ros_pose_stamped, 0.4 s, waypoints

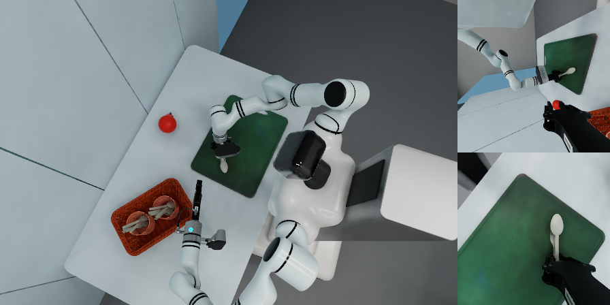R 327 -114 19, -3 4 -100, 84 54 0, 17. L 312 110 259, 33 -90 -30, 7 34 -94, 28. Camera 138 242 1312, 11 -26 -96, -92 -39 0
right_pose: {position: {x: 0.3274, y: -0.1140, z: 0.0189}, orientation: {x: -0.478, y: -0.878, z: -0.012, w: 0.024}}
right_gripper: {position: 0.0168}
left_pose: {position: {x: 0.3116, y: 0.1099, z: 0.2591}, orientation: {x: -0.069, y: 0.802, z: -0.572, w: 0.155}}
left_gripper: {position: 0.0276}

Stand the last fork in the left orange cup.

right_pose: {position: {x: 0.3271, y: -0.1120, z: 0.0184}, orientation: {x: -0.477, y: -0.879, z: -0.014, w: 0.023}}
right_gripper: {position: 0.0000}
left_pose: {position: {x: 0.3125, y: 0.1106, z: 0.2595}, orientation: {x: -0.064, y: 0.805, z: -0.569, w: 0.156}}
left_gripper: {position: 0.0283}
